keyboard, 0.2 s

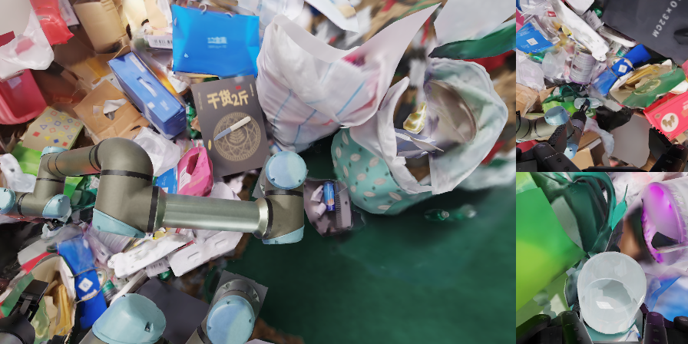R -790 1123 66, -13 98 -11, 65 0 -76, 53. L -446 592 -146, -44 89 13, -34 -3 -94, 87. Camera 1308, 0 98 22, 100 0 0

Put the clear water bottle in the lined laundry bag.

R> d14 r31 w8 x41
